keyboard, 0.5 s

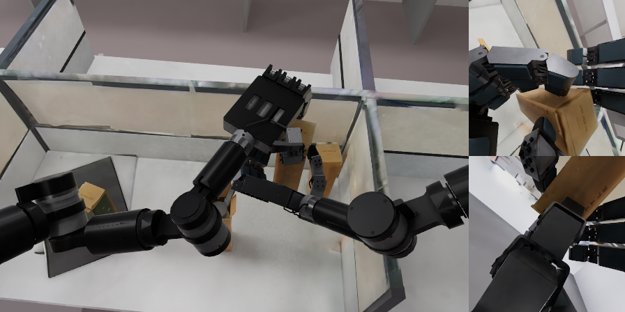R 130 622 480, 40 -39 83, 91 9 -40, 46, tips -111 -59 136, -123 -128 132, -87 -133 132, -62 -150 127. L 115 611 485, 8 99 10, -7 -9 99, 41, tips -108 60 135, -121 127 132, -81 127 130, -58 146 123. Camera 1032, 0 81 59, 100 0 0

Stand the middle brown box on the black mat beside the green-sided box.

R> d2 r10 s3 z39 thumb -1 7 4 index -16 -20 6 middle -27 -35 4 ring -26 -37 3 L> r9 x1
